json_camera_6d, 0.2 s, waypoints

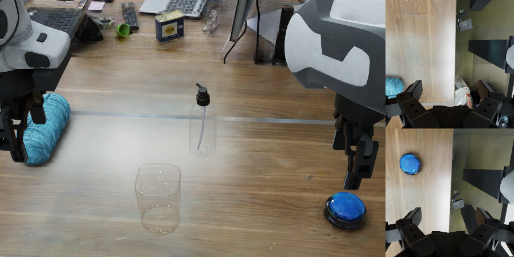R 237 56 747, 0 79 62, -5 62 -78, 85. L -261 16 771, 0 76 66, -8 65 -75, 85. Camera 828, 0 -75 -66
{"right": {"position": [0.237, 0.056, 0.747], "rotation": [0.999, 0.034, -0.038, -0.051, 0.618, -0.784], "gripper": 0.085}, "left": {"position": [-0.261, 0.016, 0.771], "rotation": [0.997, 0.050, -0.057, -0.076, 0.653, -0.753], "gripper": 0.085}}

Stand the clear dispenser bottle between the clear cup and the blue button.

{"right": {"position": [0.237, 0.056, 0.747], "rotation": [0.999, 0.034, -0.038, -0.051, 0.618, -0.784], "gripper": 0.085}, "left": {"position": [-0.244, 0.004, 0.786], "rotation": [0.995, 0.011, -0.103, -0.086, 0.645, -0.760], "gripper": 0.085}}
